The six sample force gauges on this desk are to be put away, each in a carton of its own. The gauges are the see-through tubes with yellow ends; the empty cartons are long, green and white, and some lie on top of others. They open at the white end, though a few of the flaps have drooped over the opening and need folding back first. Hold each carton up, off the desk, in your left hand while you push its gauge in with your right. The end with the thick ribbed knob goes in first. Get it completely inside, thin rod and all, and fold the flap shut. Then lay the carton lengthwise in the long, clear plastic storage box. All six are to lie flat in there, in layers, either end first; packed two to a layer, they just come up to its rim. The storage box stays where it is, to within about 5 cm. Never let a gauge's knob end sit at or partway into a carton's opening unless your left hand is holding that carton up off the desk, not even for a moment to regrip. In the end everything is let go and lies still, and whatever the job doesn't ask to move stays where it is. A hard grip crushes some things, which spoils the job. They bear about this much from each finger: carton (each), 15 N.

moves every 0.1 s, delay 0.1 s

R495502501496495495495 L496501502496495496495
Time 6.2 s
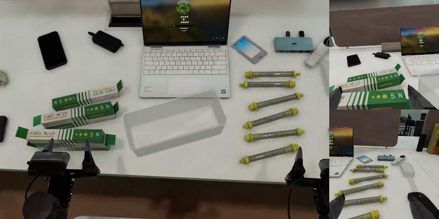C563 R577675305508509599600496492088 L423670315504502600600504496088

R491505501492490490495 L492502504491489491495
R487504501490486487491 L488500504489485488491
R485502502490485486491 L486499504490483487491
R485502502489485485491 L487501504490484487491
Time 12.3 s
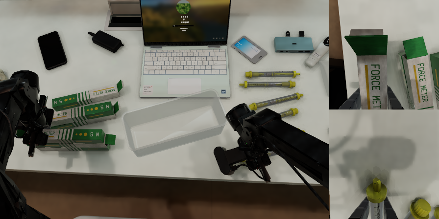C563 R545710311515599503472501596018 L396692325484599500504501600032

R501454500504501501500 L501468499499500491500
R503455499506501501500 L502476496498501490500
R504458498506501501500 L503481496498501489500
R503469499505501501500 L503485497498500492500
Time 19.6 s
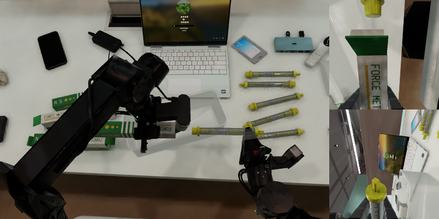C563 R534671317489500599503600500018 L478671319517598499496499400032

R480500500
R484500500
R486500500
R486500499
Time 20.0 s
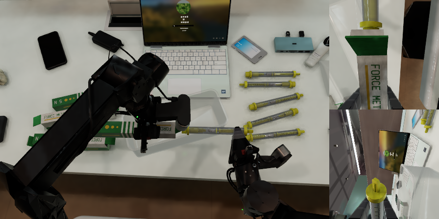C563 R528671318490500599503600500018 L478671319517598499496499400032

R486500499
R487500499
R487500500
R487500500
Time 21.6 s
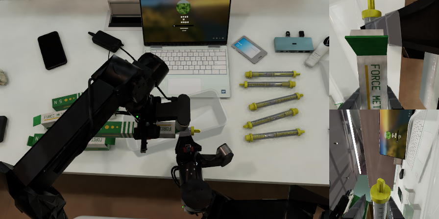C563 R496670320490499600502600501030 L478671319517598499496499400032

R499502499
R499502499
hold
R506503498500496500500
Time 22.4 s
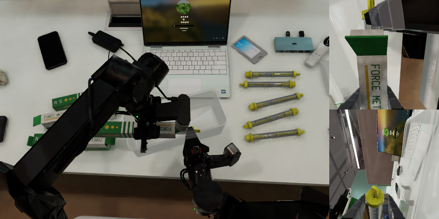C563 R499672318480501598503600500031 L478671319517598499496499400032

R501499496501478500500
R500499495501476501500
R500498494501476501500
R499497493500476501500
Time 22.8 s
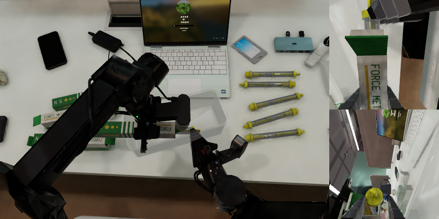C563 R501673317457502590503600500031 L478671319517598499496499400032

R499498493500476501500
R500500492500476500500
R500501492500476500500
R500500491500476500500
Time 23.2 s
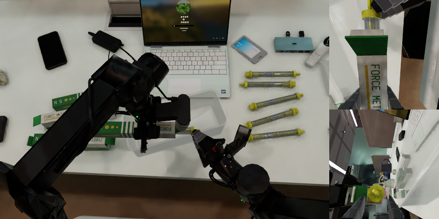C563 R502672316434501575502600500031 L478671319517598499496499400032

R501500491500476500500
R501500490500475500500
R500500492501484500500
R498500494501492500500
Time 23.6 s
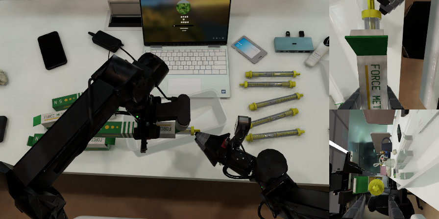C563 R504672314416502554502600500031 L478671319517598499496499400032

R498499498
hold
hold
hold
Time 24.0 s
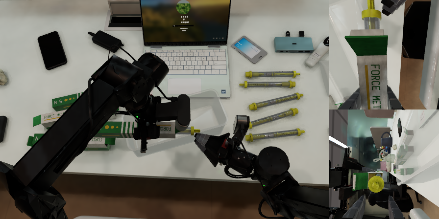C563 R503672313414502551502600500031 L478671319517598499496499400032

hold
hold
hold
hold
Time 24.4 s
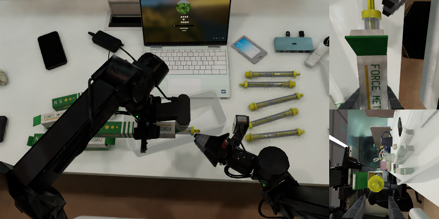C563 R503672313414501550502600501031 L478671319517598499496499400032

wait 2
R503499509
R505498518
R505499515499500500475
R502501505499500500475
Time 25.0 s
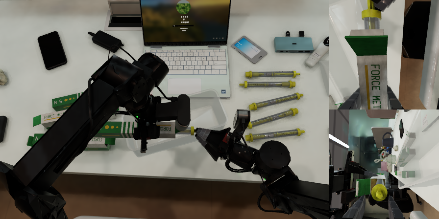C563 R504671317414500551501600502025 L478671319517598499496499400032

R500503500498500500486
R500502500
R501502500
R501502501
R497499500
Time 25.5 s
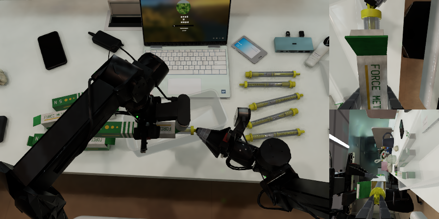C563 R504671318414500550501600502008 L478671319517598499496499400032

R494495500
R488496500
R483496500
R479498501
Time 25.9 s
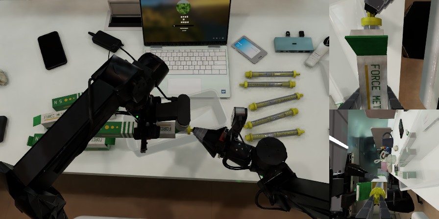C563 R501670318414501550501600500008 L478671319517598499496499400032

R479499502
R484500502
R488501502
R491501502
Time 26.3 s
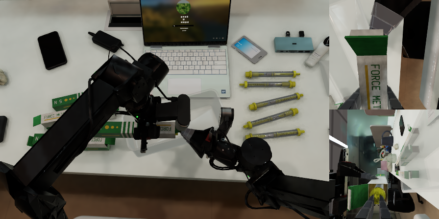C563 R494670318413502550502600500008 L478671319517598499496499400032

R492502501
R496501501501500500507
R498501501501500500507
R499501500500500499505
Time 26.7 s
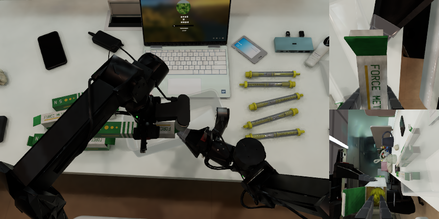C563 R492671318414501551501600500011 L478671319517599499496499400032

hold
hold
hold
R512498500
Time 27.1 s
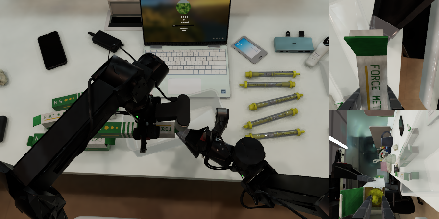C563 R491671319414502551502600500013 L478671319517599499496499400032

R523498500
R518498500501500500486
R507500499500499500486
hold
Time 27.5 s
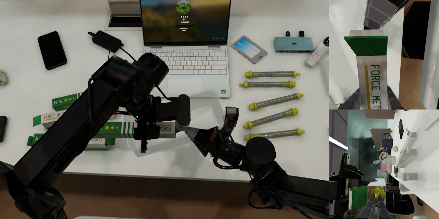C563 R497671319414502551502600500002 L478671319517598498496499400032

hold
hold
hold
R493499500
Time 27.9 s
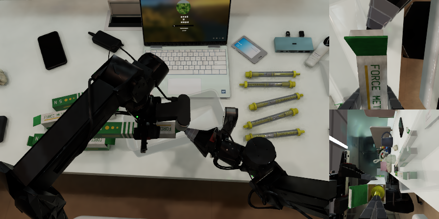C563 R497671318414502550502600500000 L478671319517598498496499400032

R486499500
R482500501
R482502501
R487502502
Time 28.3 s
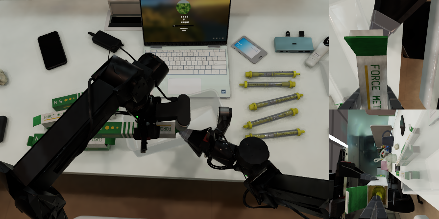C563 R491670318413501550502600501000 L478671319517598498496499400032

R491502502
R506498501
R519494501
R526485500
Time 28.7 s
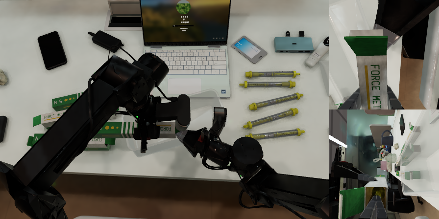C563 R491670318414502550502600500000 L478671319517598498496499400032

R527481499
R516476499
R506475499
R493483500
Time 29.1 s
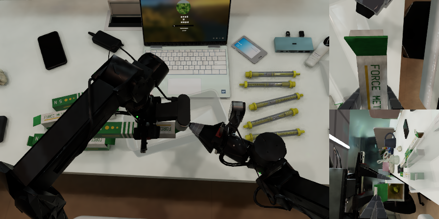C563 R500661318414500551501600502000 L478671319517598498496499400032

R486492500
R483503501
R484508502
R494512503
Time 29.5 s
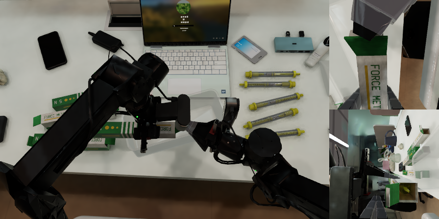C563 R495659318413502549502600500000 L478671319517598499496499400032

R503511502
R506517500 L502500499
R504522500 L503500499
R500522499 L503500499
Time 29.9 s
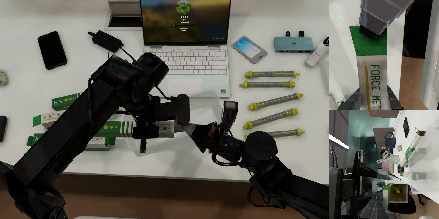C563 R495664318414502551502600500000 L477671319517599499496500400032

R497518500
R494513500
R491509500
R489504500
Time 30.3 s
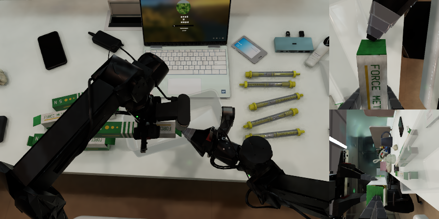C563 R494671318414502550503600500000 L478671319517598499496499400032

R489501501
R493499502
R496498501
R512496500
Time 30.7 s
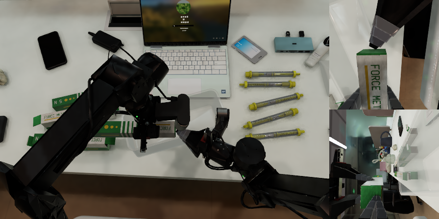C563 R492672319414503551503600499000 L478671319517599499496500400032

R527494500
R524495499502500500500
R525497498502500498538 L504503507500497501500
R531499497503500495538 L511505513500494501500
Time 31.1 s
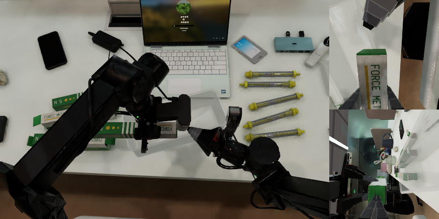C563 R500670318414501551502600501005 L479671319518598498496499400032

R538498498503501494528 L516508515500493502500
R523501498502500495508 L510505510500495502500
R523503497502499494500 L512506513501493501500
R530503497502500493500 L517507518501491501500
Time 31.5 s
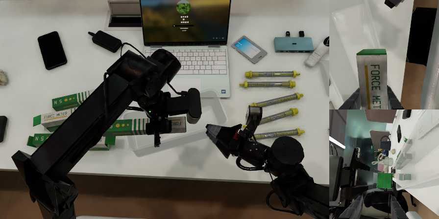C563 R511669317415504552508600505037 L485673323518598499502498400032

R537501497504501492500 L522511522501489501500
R523503497502500494500 L513508514500493502500
R523504496502499494500 L512506514500493502500
R528503496502499494500 L515505516501492502500
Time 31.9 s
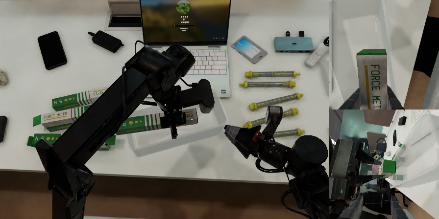C563 R523668316416509554516598509037 L493676330519598501512499401032

R530502497503500493500 L516508516500491502500
R524503496502500494500 L512507513500492502500
R519503497501499495500 L507505510500494502500
R515501498501499496500 L504504507500495502500
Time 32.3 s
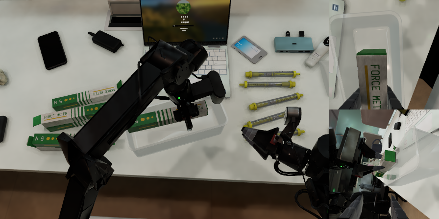C563 R533668315418513555523597512037 L499679335519598503520499402032

R512501498501499497500 L503503505500496502500
R510500498 L502502504500497502500
R508500499501500498500 L501502504
R507499499 L500502503500498502500
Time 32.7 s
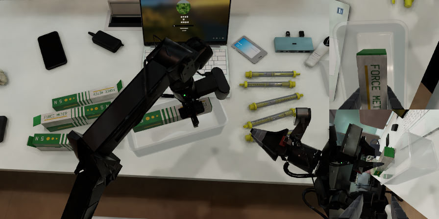C563 R538669314418515555526596513037 L502680337519598503524499403032

R507499500501499498500 L500502503500498502500
R507500500 L500502503500498502500
R505500499501499498500 L499502503
R503500499 L498502501
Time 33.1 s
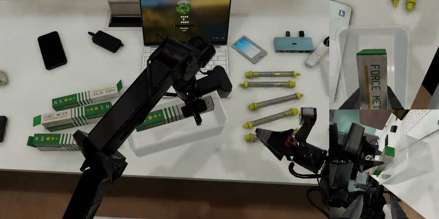C563 R541668314419516556528595514037 L503680338519598503525498403032

L497501500
L496501500
L496501501
L497500501
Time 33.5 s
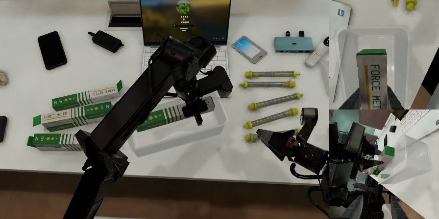C563 R541668314419516556529595514037 L503681338518598503525498403032

L498499501
L498500500
hold
hold
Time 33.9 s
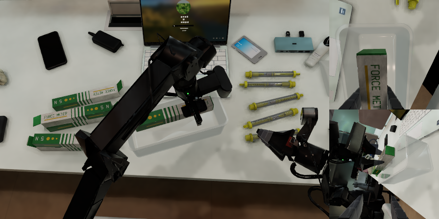C563 R541668314418516555529595514037 L503680338517598503526499403032

hold
R506504503503499493500 L494507507506499500500
R511508506507498486500 L489515513512499500500
R514511506508497482500 L495523516515500498500
R513512504508496482500 L502528514514501496500
R509510502506497486500 L505525509510501497500
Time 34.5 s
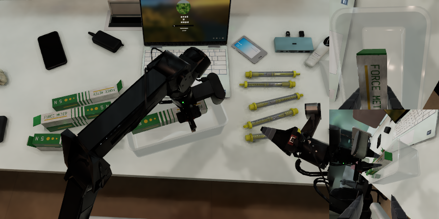C563 R545670316421525555543588522037 L499689340515598512527508404032

R510511503507496485500 L505523508509501497500
R514512506508496482500 L505523507509501497500
R516513507509495480500 L505522505506501497500
R516514506509494480500 L505517505504501498500
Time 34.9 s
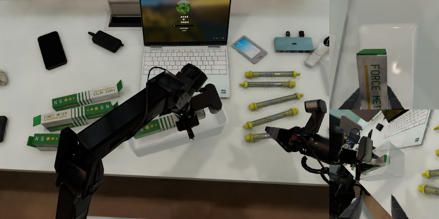C563 R550673318424536554558575532037 L498700341516597520527515405032

R516514505508492480500 L504506505503501498514
R517514505508491480500 L503501504502501499506
R516514505508489481500 L502499503
R516514504507488481500 L502499502
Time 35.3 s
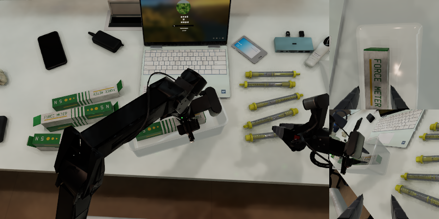C563 R556677321429548551570555545037 L499703341518596522526517405040

R515513504506487482500 L501484501500500498500
R515512503506486482500 L501470499498500497500
R509509500503491489500 L501475498497501498500
R507508499502492491500 L498474493494501496500
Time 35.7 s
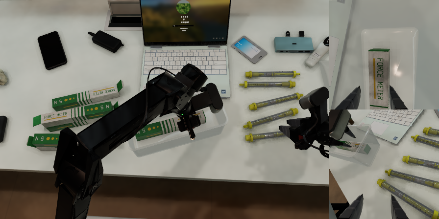C563 R562680324433559545572535560037 L500697341519596521526516405038

R508507501501491491500 L494471489490501495500
R509508502502490490500 L493464488488501494500
R509509501502488491500 L482473488491503496517
R510509501502487491500 L470487486493504499517
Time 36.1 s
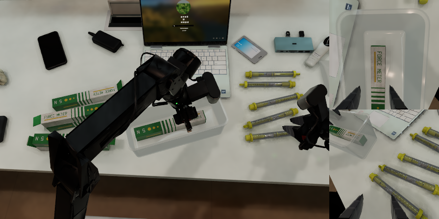C563 R565683326436566539567524570037 L497684339525596511526504404044

R510508500502488492500 L466495488495505500511
R509508499501488492500 L466496490497506500500
R509508500501487493500 L466499490499506500500
R509508500501487493500 L465500490499506500500
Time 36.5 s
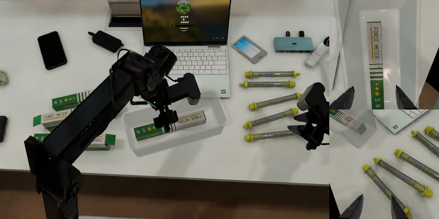C563 R569685327437571533559515579037 L484683336524597505522500403055

R508508499501487494500 L465500491500506500500
R508508499501486495500 L465500492500507500500
R508508499501486495500 L466501492500507500500
R509507498501486495500 L466501492499507500500
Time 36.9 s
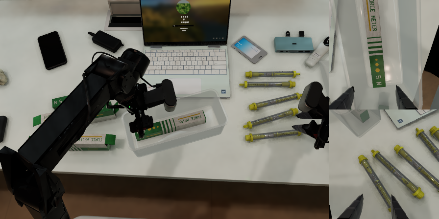C563 R573688329438575524544508590037 L468684333522597504516500401055

R508507498500485496500 L465501491499507500500
R508507498500485496500 L465501490499507500500
R507507497499485497500 L465501490499507500500
R508506498499485497500 L465501490499507500500
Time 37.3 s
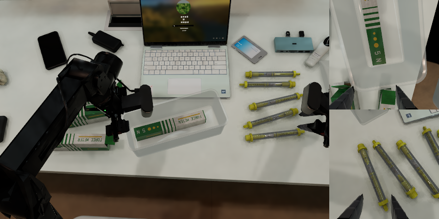C563 R577690331439578515527502596037 L453684330521598502510500400055

R508506497499485498500 L465501490499506500500
R507506496499485498500 L466502490499506500500
R507506496499486498500 L467502490499507500500
R506505496499487498500 L470502491499506500500
